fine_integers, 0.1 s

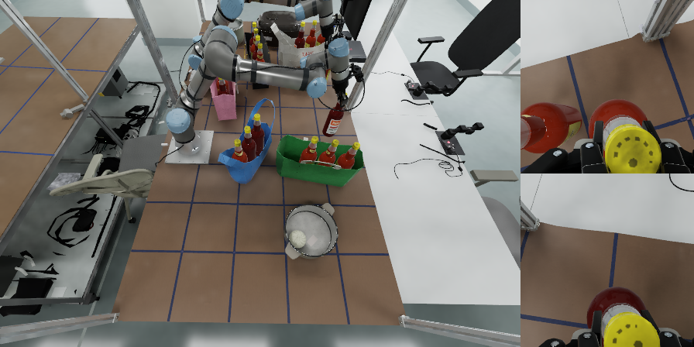R 836 -262 271, 36 5 -93, 15 -99 0, 37. L 840 172 277, 35 -10 -93, -29 -96 0, 37. Camera 425 -1127 1007, 0 50 -86, 100 2 1
83573,-26168,27062,-30515,-2328,-5767,3727,83978,17168,27745,30044,-4381,5750,3662

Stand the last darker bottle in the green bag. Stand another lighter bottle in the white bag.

78703,-28775,31896,-30482,-2335,-5897,18,81886,18430,33557,29989,-4575,5841,55
